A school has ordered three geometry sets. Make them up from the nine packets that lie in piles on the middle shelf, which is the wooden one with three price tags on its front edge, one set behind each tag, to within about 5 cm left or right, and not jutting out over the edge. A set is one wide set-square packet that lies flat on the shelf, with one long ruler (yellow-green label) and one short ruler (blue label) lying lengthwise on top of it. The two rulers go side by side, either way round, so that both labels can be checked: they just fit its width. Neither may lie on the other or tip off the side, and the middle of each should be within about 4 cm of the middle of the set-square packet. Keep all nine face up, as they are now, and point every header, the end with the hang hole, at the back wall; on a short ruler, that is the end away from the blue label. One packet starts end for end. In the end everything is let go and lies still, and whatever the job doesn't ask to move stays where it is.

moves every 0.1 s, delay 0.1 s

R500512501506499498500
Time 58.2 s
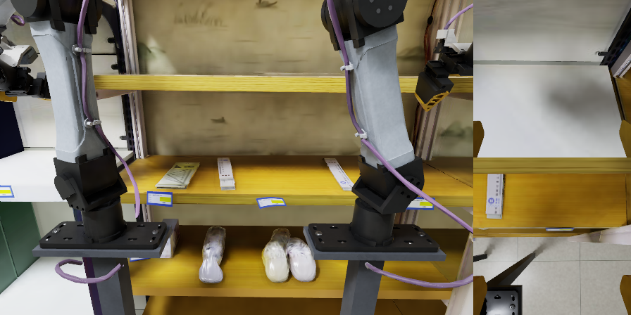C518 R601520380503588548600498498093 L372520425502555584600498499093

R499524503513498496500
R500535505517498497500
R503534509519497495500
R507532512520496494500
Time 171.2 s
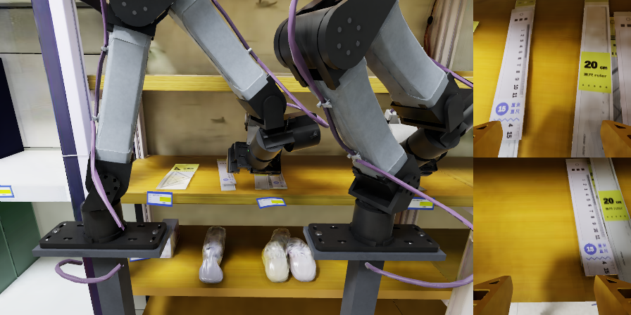C518 R585559399504562578600499496055 L504563412483560578599511513066

R497500500 L487493509500497492500
R497500500 L496495506500500493500
R497500500 L499496505500501494500
R497500500 L498497504499502495500
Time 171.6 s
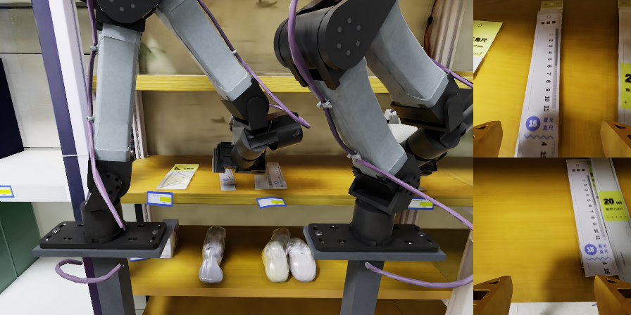C518 R585559399503562578600499497055 L497563415480560578598510518066

R497500500 L498497503499501495500
R497501500 L501495502499501494500
R497501500 L504497500498501495500
R497501500 L504499499498501496500
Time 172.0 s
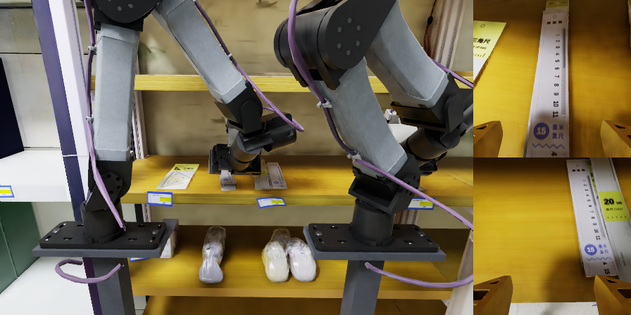C518 R585559399503562578600499497055 L494564416479559578598511518066

R498500500 L504501499497501497500
R498500500 L503502498497501498500
R498500500 L503502498497501498500
R498500500 L503502498497501498500
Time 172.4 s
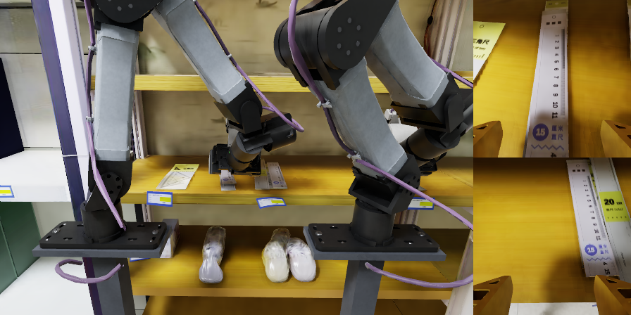C518 R585559399503562578600499497055 L494564416480559578598511517066

R498500500 L503502498497501497500
R498500500 L503502498497501497500
L502502498497501497500
L502502498497501498500
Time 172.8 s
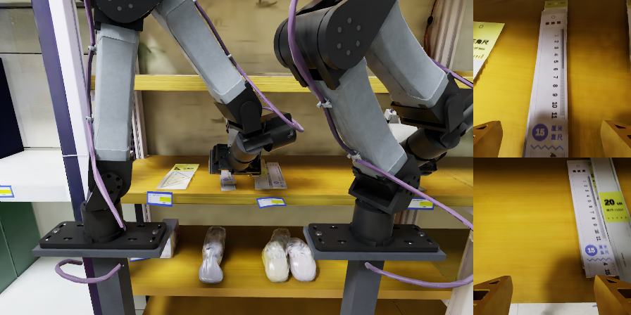C518 R585559399503562579600499497055 L494565416480559578598511517066

R498500500 L503501498497501497500
R498500500 L503501498497500497500
L503501498497500497500
L503501498497500497500
L503501498497500497500
L503501498497500497500
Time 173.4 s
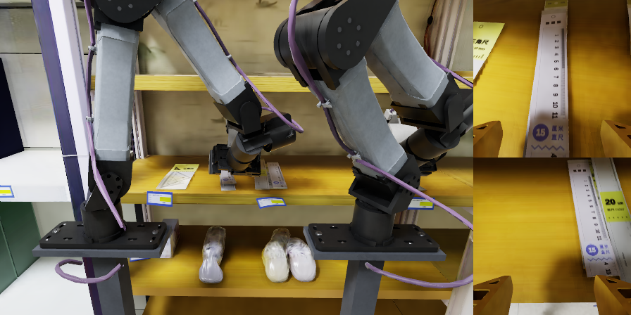C518 R585559399503562578600499497055 L494565416480560578598511517066

L503500498498500498500
L503500498498500498500
L503499499498500498500
L503499499498500497500
L503499499498500497500
L503499499499500497500
L503499499
L503499499
L502499499
L502499499
L502499499
L502499499
L502499499
L507500508499499496506
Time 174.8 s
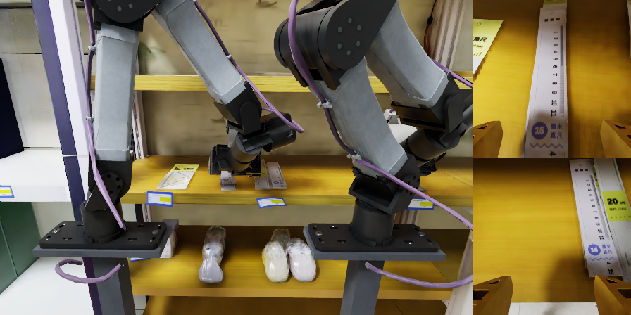C518 R585559399502562578600500497055 L495565416480561577598511517066

L511500517501498494506
L512499517501498494500
L509504512501499497500
L505509505500500500500
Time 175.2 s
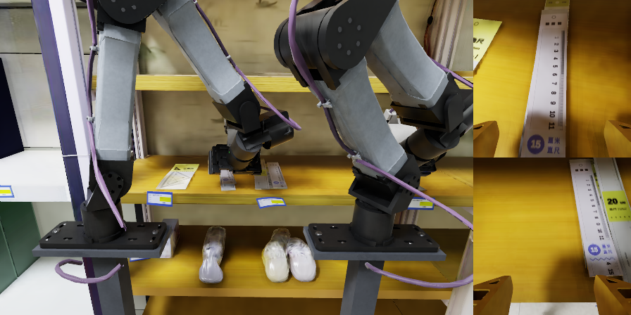C518 R585559399502562578600500497055 L495566419480561577598507520071

L500512502499501502500
L499510501
L499511501
L499513501
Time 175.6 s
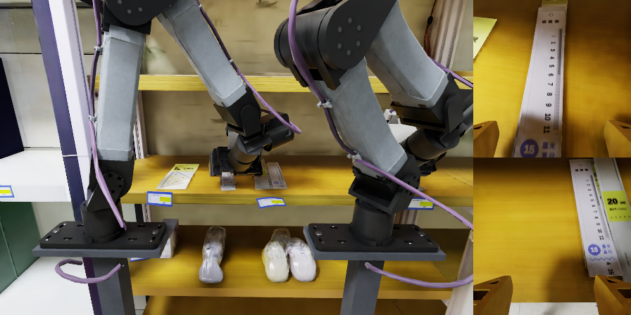C518 R585559399502562578600500497055 L495567420480561577598507520071

L498513501
L499513501
L500512501
L500511501
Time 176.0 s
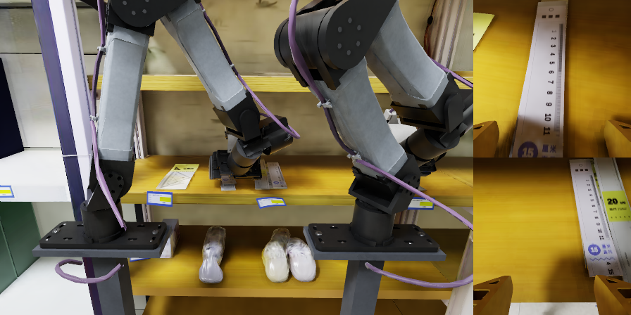C518 R585559399502562578600500497055 L495570420480561577598507520071

L499509500
L498509499498500502500
L498509498498501503500
L498509498498501503500
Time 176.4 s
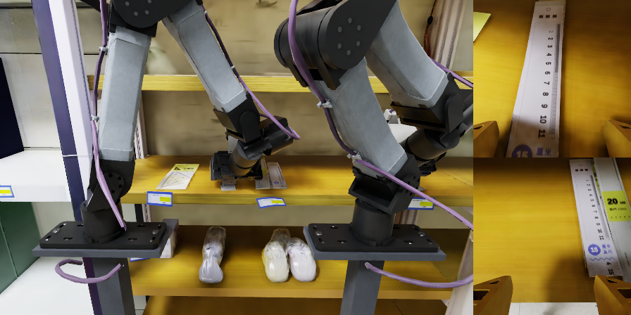C518 R585559399502562578600500497055 L495570421481561577598506520071

L497508498498500503460
L497508498498501503460
L498508498498501503476
L498507498498501502500
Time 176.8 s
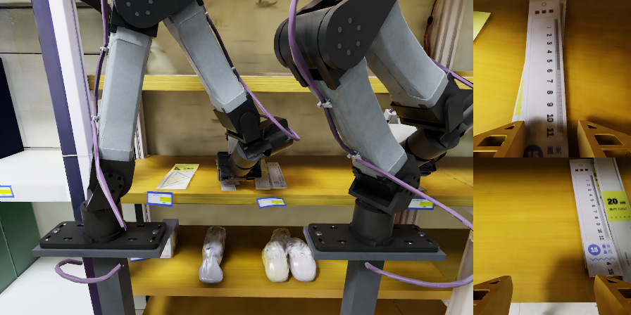C518 R585559399502562578600500497055 L495570421480561577598506520032

L498507498498500502500
L498507498498500502500
L498507498498500502500
L498507498498501502500
L498507498498501502500
L498507498498500502500
L498504498498500502500
L498502498498500502500
L498502498498501502500
L499502499
L499502499
L499502499
L499502499
L499502499
L499502499
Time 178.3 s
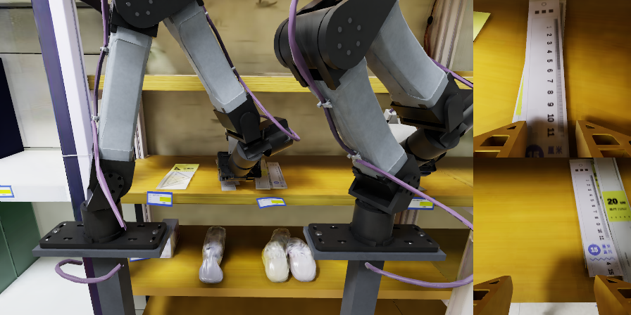C518 R585559399502562578600500497055 L495570421480561577598507520030

L499502499
L499502499
L499502499
L499501499
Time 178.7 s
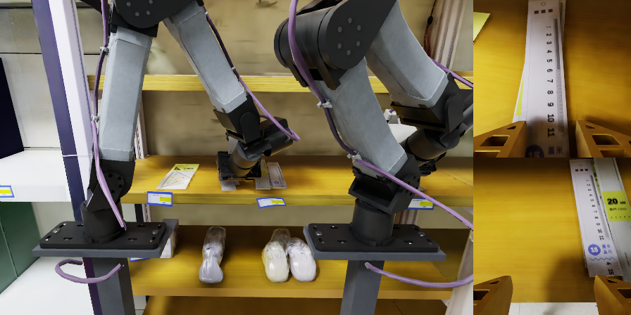C518 R585559399502562578600500497055 L495570421480561577598508519030

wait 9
L499499499499500500509
L499496499499500501509
L499494499499500501520
L499491499499500501515
L496492496501497500508
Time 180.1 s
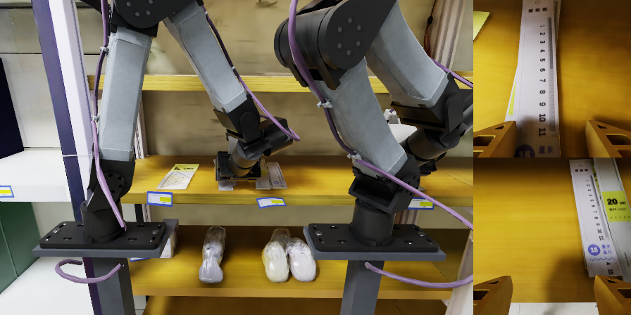C518 R585559399502562578600500497055 L495571421480562576598509519048

L493494494502495499500
L496497497503496498500
L499499501503498498500
L501500502503499498500
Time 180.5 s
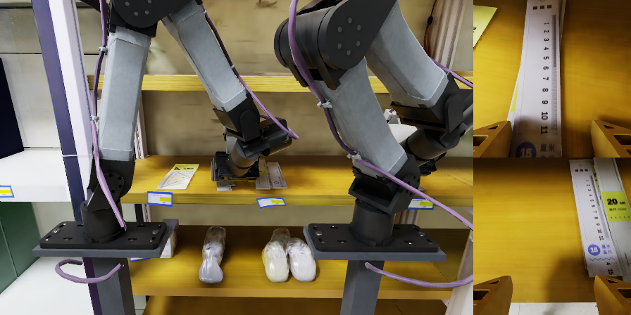C518 R585559399502562578600500497055 L494571420478563575597508522052

L501503502503499499500
L502505502
L502507502
L502507502
L502508502502500499500
L501508501
L501508501
